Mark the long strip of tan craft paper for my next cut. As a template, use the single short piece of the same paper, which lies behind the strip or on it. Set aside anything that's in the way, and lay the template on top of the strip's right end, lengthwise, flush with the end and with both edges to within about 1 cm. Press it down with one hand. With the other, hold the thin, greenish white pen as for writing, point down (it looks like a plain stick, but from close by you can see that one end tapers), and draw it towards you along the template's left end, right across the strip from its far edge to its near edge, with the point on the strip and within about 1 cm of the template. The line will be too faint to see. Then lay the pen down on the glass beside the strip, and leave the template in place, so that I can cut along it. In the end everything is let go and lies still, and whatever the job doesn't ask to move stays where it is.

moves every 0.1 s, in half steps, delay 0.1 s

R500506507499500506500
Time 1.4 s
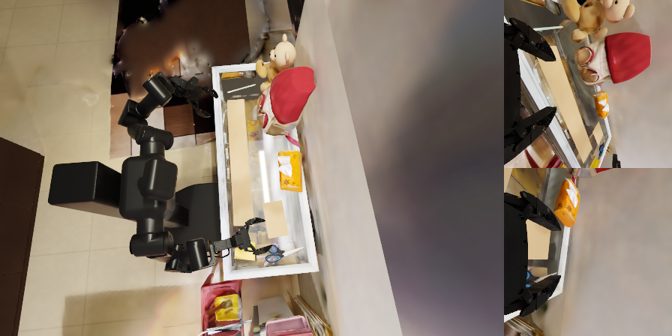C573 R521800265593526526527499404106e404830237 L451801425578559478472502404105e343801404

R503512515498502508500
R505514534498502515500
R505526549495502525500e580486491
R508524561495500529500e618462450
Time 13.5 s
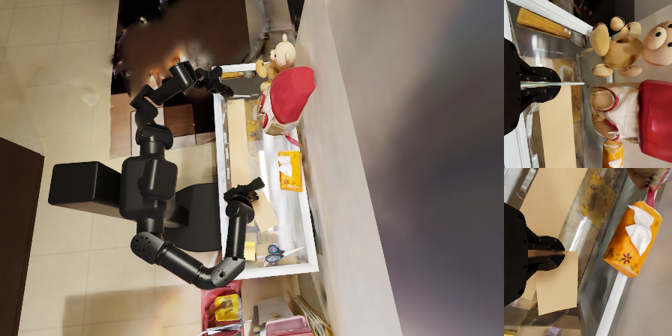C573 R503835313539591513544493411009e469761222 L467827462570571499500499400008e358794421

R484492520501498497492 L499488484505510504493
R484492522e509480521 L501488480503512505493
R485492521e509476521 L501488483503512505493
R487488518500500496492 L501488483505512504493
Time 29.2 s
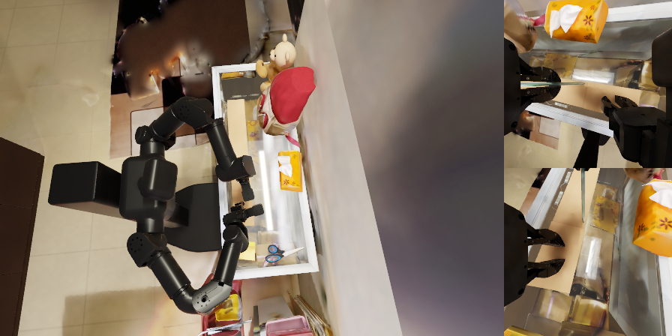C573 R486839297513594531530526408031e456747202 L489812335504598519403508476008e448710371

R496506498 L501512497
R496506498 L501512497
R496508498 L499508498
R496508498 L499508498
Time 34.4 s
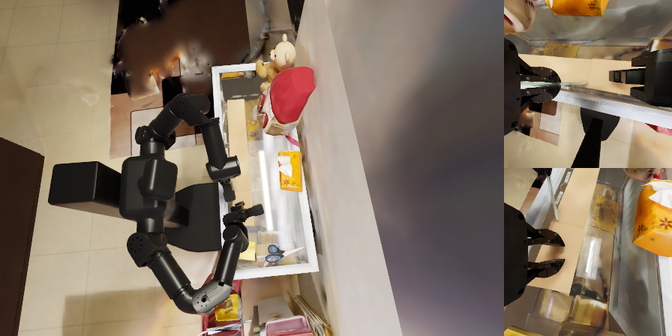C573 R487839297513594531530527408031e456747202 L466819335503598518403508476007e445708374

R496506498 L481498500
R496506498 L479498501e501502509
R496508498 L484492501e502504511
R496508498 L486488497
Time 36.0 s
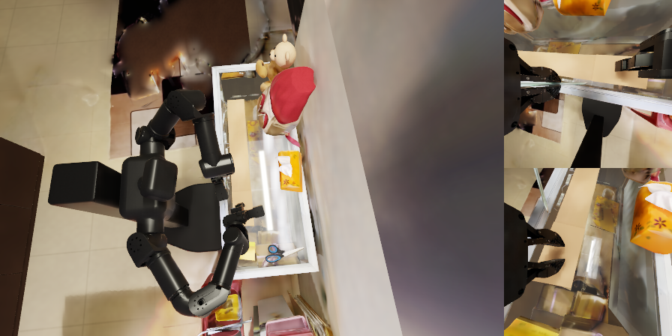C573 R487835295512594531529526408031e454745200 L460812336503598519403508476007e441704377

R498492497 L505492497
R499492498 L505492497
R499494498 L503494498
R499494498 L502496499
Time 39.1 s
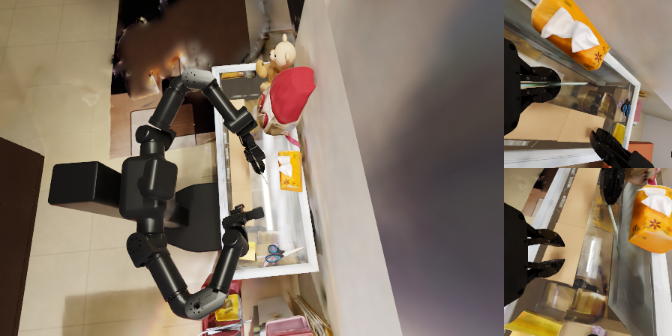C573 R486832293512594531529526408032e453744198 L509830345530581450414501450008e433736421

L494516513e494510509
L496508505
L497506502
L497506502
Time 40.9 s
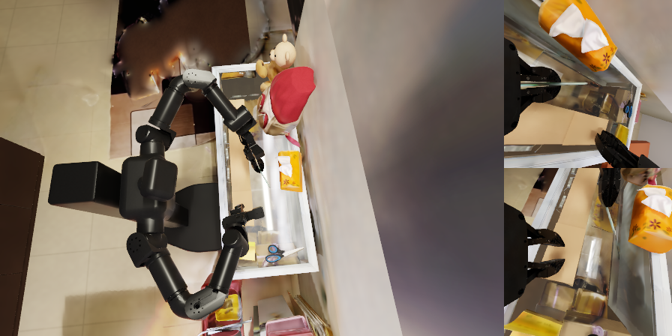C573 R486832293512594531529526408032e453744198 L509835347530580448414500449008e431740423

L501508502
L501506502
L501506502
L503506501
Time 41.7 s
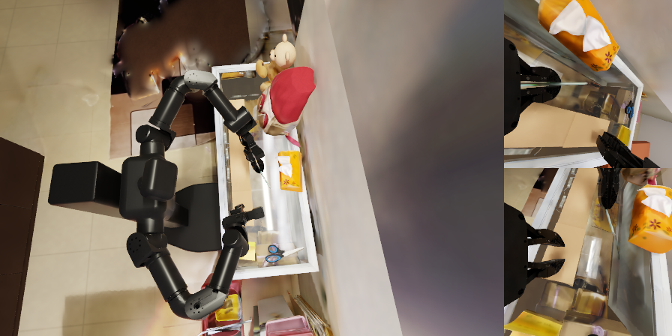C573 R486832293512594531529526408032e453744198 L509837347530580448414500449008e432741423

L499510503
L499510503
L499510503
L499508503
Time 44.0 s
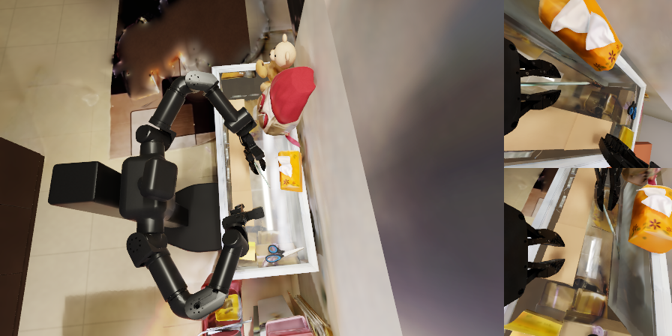C573 R486832293512594531529526408032e453744198 L509839348530581449414500449030e432741422

L502476499
L501470497
L502466499
L501476497
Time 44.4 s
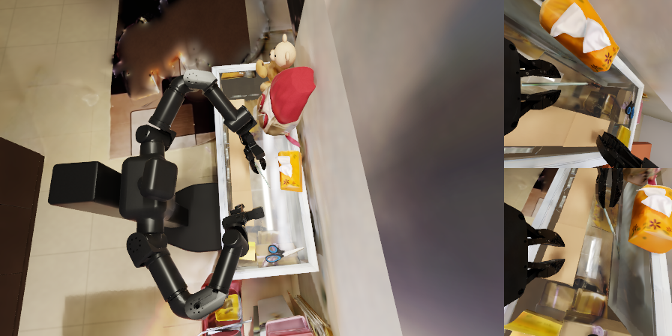C573 R486832293512594531529526408032e453744198 L509835348530581449414500449030e432739423

L502478499
L499476498
L502482499
L501492497
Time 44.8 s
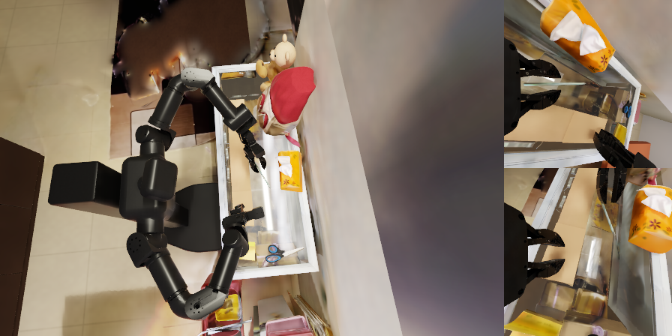C573 R486832293512594531529526408032e453744198 L509831348530581449414500449030e430738423

hold
hold
hold
hold
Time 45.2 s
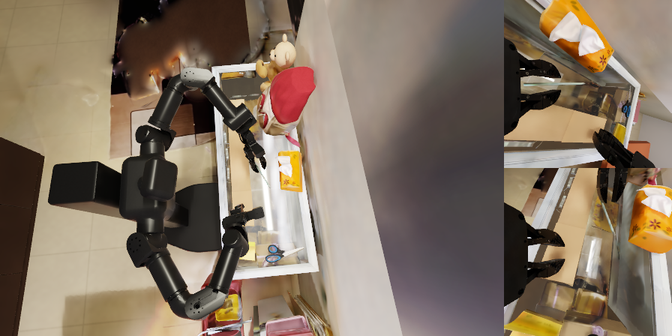C573 R486832293512594531529526408032e453744198 L509830348530581449414500449030e430737423

hold
hold
hold
hold
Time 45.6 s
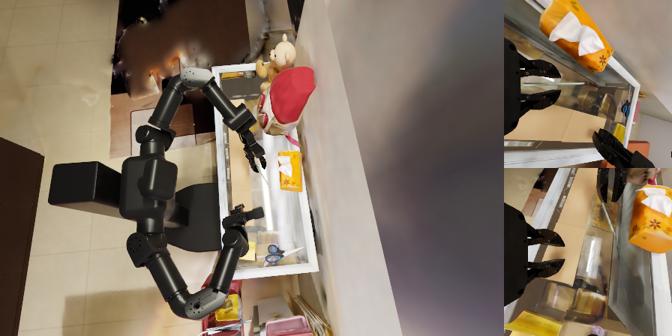C573 R486832293512594531529526408032e453744198 L509830348530581449414500449030e430737423

hold
hold
hold
hold
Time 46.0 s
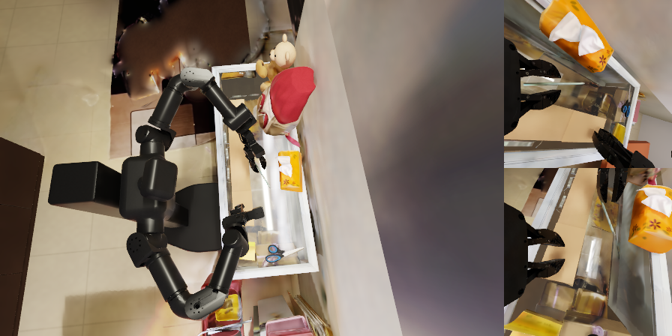C573 R486832293512594531529526408032e453744198 L509830348530581449414500449030e430737423

done
